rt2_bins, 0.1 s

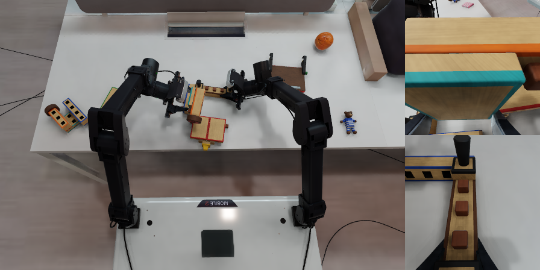R 491 -44 26, 15 83 -53, 98 -18 0, 31. L 402 88 116, -8 -87 -48, -94 23 -25, 63. Camera -42 57 907, 36 -1 -93, -1 -100 1

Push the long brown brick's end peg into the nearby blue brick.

0 128 128 127 128 128 128 255 128 128 128 128 128 128 189
